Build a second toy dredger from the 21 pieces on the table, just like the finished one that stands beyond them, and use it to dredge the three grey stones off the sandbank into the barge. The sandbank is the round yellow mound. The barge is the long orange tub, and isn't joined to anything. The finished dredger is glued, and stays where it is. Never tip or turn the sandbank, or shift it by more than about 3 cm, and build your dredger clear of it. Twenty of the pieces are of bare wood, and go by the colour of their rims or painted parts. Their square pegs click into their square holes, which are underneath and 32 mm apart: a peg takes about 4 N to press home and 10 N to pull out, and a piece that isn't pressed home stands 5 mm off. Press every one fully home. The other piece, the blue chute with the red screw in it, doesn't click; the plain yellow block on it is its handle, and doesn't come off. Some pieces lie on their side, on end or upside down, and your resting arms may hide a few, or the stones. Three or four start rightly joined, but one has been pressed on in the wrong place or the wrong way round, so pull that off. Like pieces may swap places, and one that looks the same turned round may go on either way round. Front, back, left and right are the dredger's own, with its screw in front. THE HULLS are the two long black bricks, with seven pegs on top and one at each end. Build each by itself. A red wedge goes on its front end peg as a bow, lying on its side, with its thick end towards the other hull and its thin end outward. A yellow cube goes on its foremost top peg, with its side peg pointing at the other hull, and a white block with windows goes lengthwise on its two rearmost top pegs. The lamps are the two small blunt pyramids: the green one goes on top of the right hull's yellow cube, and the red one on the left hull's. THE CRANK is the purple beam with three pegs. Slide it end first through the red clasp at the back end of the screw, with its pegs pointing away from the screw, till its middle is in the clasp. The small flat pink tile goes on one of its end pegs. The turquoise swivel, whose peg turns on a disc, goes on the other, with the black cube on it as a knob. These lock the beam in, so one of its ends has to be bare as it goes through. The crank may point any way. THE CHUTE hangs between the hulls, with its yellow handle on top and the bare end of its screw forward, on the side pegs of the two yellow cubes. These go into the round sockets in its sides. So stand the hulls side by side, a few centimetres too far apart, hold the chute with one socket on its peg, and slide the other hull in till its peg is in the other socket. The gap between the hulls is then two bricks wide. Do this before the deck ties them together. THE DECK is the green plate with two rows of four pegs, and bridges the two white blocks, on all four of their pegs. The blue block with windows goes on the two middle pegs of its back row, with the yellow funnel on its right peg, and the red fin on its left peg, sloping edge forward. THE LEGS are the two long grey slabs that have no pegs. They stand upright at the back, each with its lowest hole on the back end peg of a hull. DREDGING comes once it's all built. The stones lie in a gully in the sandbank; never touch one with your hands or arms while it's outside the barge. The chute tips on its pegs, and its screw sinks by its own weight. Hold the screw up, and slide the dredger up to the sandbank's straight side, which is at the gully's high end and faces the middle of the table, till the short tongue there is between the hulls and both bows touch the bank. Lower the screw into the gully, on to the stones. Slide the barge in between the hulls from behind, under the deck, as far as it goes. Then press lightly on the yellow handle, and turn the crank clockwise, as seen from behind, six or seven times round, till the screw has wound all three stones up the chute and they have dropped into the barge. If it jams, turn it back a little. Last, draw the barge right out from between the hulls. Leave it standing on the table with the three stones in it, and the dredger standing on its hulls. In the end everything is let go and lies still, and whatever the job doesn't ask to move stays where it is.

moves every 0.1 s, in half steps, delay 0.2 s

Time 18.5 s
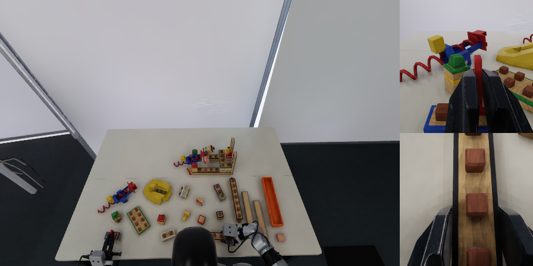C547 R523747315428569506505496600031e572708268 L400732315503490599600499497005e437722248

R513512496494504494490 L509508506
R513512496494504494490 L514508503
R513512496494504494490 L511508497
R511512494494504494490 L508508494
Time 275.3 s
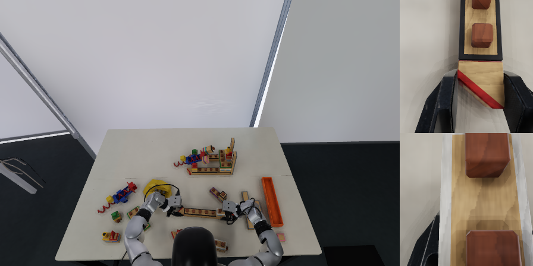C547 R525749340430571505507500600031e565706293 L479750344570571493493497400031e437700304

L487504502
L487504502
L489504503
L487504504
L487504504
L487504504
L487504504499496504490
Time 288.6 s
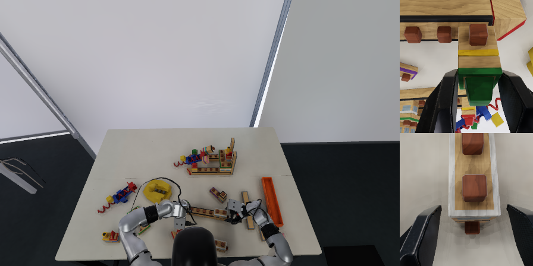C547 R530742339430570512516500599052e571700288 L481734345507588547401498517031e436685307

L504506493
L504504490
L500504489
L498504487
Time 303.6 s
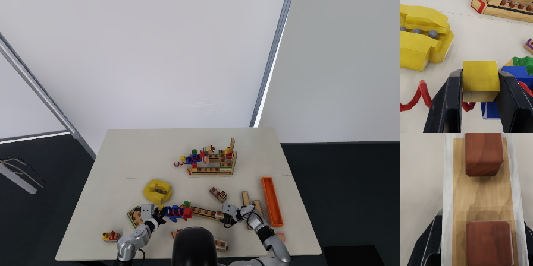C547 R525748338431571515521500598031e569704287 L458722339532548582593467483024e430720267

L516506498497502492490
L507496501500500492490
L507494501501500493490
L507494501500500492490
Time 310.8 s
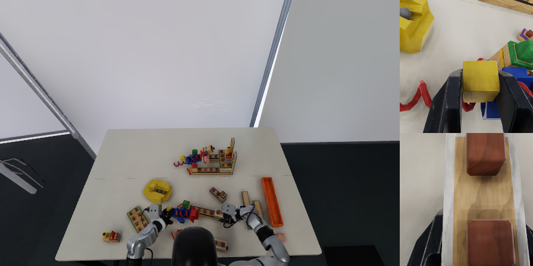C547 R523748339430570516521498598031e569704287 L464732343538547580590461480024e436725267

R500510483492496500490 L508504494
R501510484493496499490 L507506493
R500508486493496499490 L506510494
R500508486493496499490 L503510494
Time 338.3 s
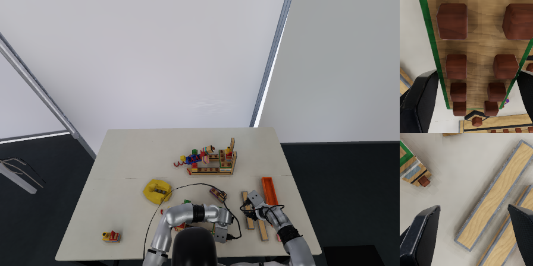C547 R555723339467583544580500560054e574671276 L523734326505597525403499522063e477676312

L494514492
L493512493
L494512494
L494514494
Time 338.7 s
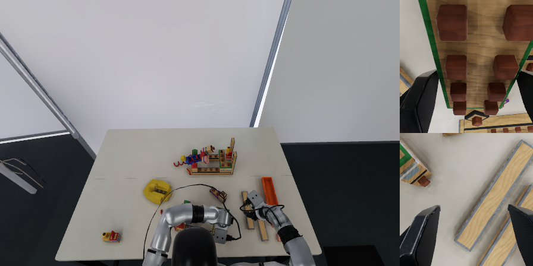C547 R555723339467583544580500560054e574671276 L523734326505596526403499522063e476675312

L494512494
L494512492
L494512492
L496512493
L494512494
L494512494
L494512492
L496512493
R487514496503484508500 L494512494
R474530495507468515500 L494512494
R470538488510460530500 L494512492
R472536480512458540500 L496512493
R479524470516464541500 L494512494
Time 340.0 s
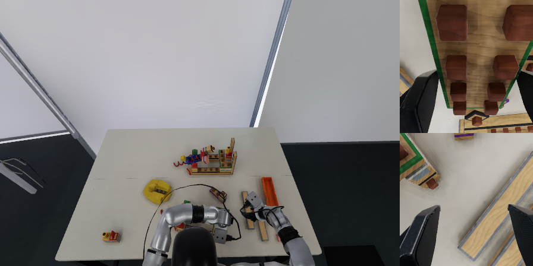C547 R552726339455579542573505568054e575674276 L523734326505596526403499522063e476675312

R481516462519470538500 L494512494
R478510451521478530500 L494512492
R471510446526482525500 L494512492
R468508447527486515500 L496512493
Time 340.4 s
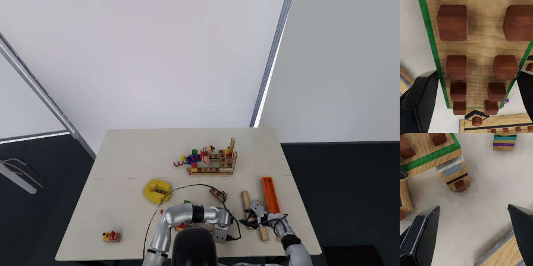C547 R548732333431562537556514581054e577681274 L523734326505596526403499522063e476675312

R466502455530490512500 L494512494
R470504459527490510500 L494512494
R473504465526492508500 L494512492
R484504476516494504500 L496512493
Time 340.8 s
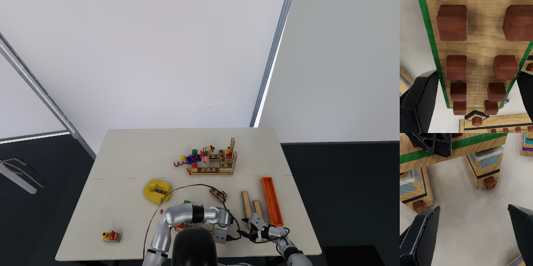C547 R544734324423549540550507587054e577683270 L523734326505596526403499522063e476675312

R491506483 L496512493
R496504490 L494512494
R496506490 L494512492
R497504492 L494512492
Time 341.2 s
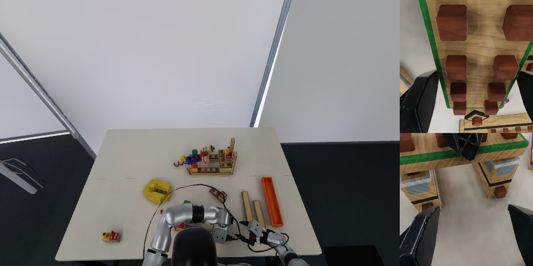C547 R542734321421544542546498589054e577685268 L523734326505596526403499522063e476675312

R497506492 L494512494
R497504492 L494512494
R497502494 L494512494
L496512493
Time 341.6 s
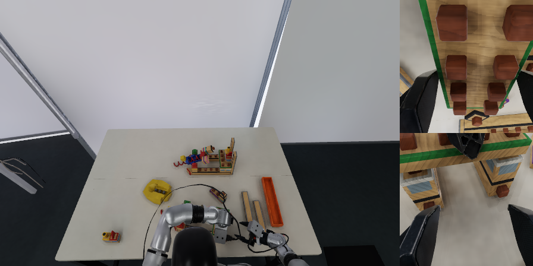C547 R542735320421544542546499589054e577685268 L523734326505596526403499522063e476675312

L496512493
L494512492
L494512492
L494512492
L494510492499500501490
L496508490503502500490
L498510487
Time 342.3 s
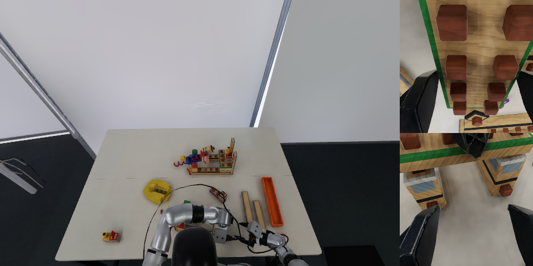C547 R542735320420544542546500589054e577685268 L523734326505596526403499522063e476675312

L500510486
L496510487
L490510487
L494510486
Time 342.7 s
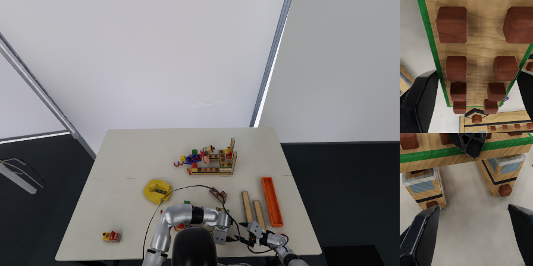C547 R542735320420544542546500589054e577685268 L523734326506596529403499523063e476675312

L500510486
L498508487
L494508489
L496510493494500503490
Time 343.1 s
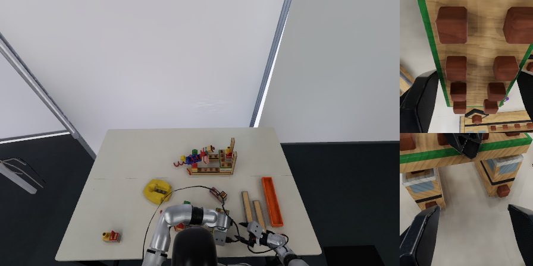C547 R542735320420544542546500589054e577685268 L523734325506595529403499523063e475675312

L499512499494500503490
L499512499494500503490
L497512494494500503490
L497512494
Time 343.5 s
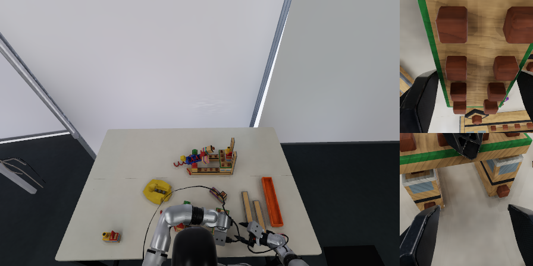C547 R542735320420544542546500589054e577685268 L523734325506595529403499523063e476675312

L497510494
L497510494
L497510494
L497510494
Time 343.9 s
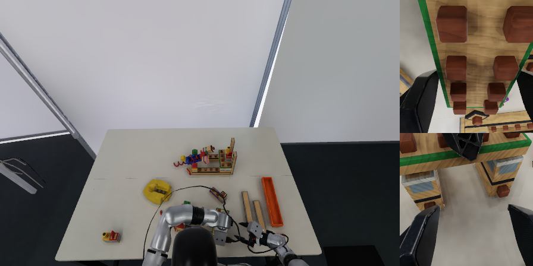C547 R542735320420544542546500589054e577685268 L523734325505596529403498523063e476675312

L497508494
L497508494
L497508494
L497508494
L497508494
L497508494
L497508494
L497508494
L497508494
L497508494
L494520489494502503490
L491532483492502506490
L487540476489504509490
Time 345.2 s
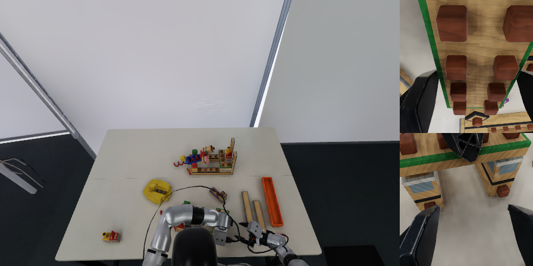C547 R542735320420544542546500589054e577685268 L523735325505596528403498523063e476676312

L484548468487504510490
L483550463487506510490
L478554462489506509490
L500500500500500500490
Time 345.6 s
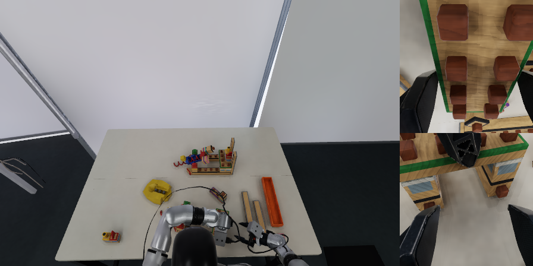C547 R542735320420544542546500589054e577685268 L523736325505596527403499523063e476677312

L500500500500500500490
L500500497496502504490
hold
hold
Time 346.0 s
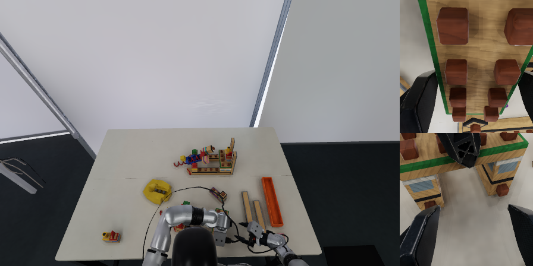C547 R542735320420544542546500589054e577685268 L523737325505596527402499522063e476677312

hold
hold
hold
L500500497500502500517
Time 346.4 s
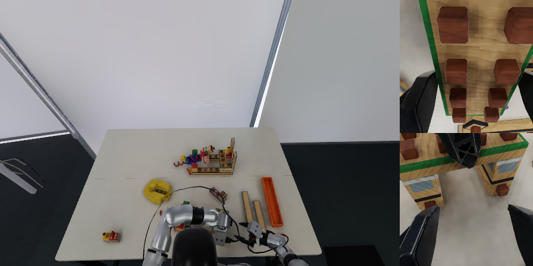C547 R542735320420544542546500589054e577685268 L523737325504596526402498522063e476677312

L500500497500502500517
L503498500500502500512
L503496506
L503496506
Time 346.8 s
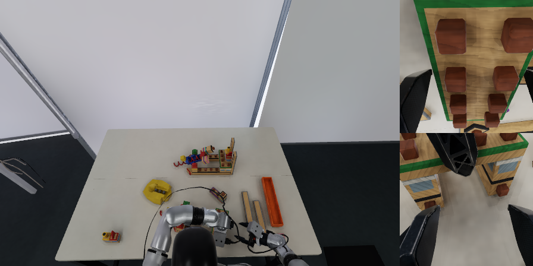C547 R542735320420544542546500589054e577685268 L522738324503597525403497524078e476677312

L501496504
L501496504
L500474497
L499454490
R500492503517510503486 L491428480493492496500
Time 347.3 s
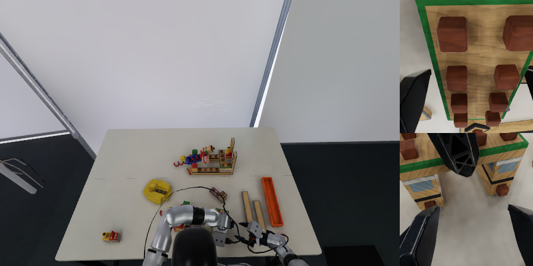C547 R542735320420544542546500589054e577685268 L522737324503597526403497524079e476677312

R501482504533520507486 L483416478486482492500
R499462507551530508492 L448420496472462486468
R499444513562534508500 L419432513463446483468
R499428516569538509500 L396452523460436481480
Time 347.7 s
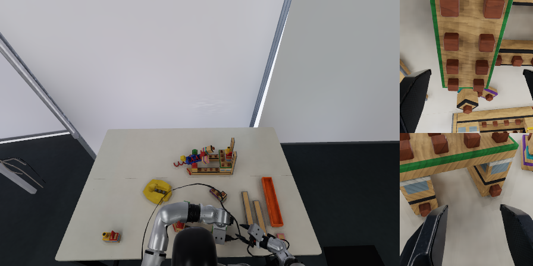C547 R543734320424537554555492583041e577686265 L519725324504597523401500516073e470671312

R499422518571540508500 L391466522463434480500e395484484
R500418517571542508500 L388484516470430485500e399484471
R502418516571544505500 L390500507476428487500
R504418518568548505500 L394518499480426492500
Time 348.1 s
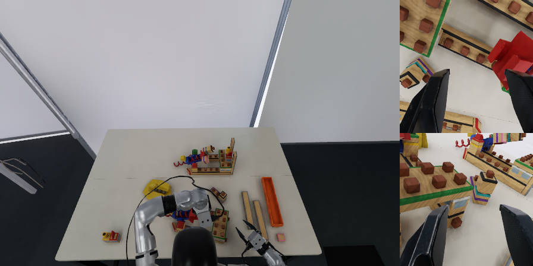C547 R544723322442507581575467557040e575693256 L500715330509599506404510473047e452668311

R509420523566552504500 L397528499482424493500
R513418530564554504500 L404534506482424496500
R516422532561556504500 L407538515482424496500
R524426544552562504500 L424536523480432497500
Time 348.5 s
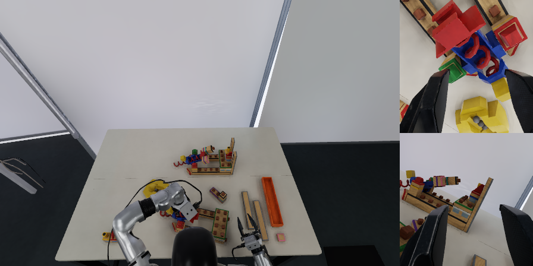C547 R546710325472468590589457512040e568706250 L480717333513599500428510431047e437667304

R534432553547568507500 L434532530480438495500
R546446570531574511500 L454526527483450494500
R554460584520576517500 L469522520483458494500
R557486593497574523500e423542612 L485514510489474497500
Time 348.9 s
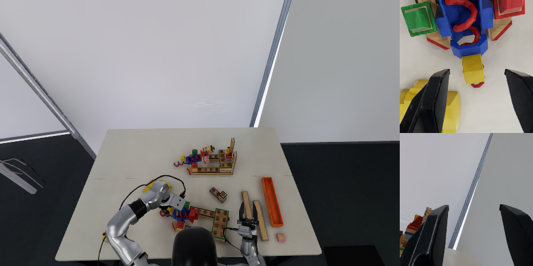C547 R551697334509439579587466464040e557721257 L467723337516599495462502408047e432670301

R553504594483570528500e420522615 L494508503494488497500
R540524585469560537500
R527532575464550540500
R506544559455538546500 Le504490501
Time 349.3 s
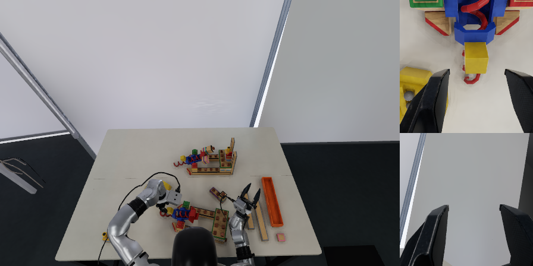C547 R559694351551444565568479429040e544729277 L464725339518598493476497403047e432672302

R490544550454532550500 Le506488500
R471548533452524557500
R458550523451518561500
R442550510451512564500
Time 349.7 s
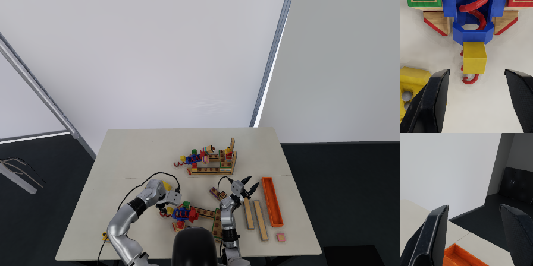C547 R561701362578481559555478420040e530725293 L463725339518598492476496403047e432671302

R434548505452508565500
R425548496454502567500
R422548494455500568500
R421546489457498567500 L501496501
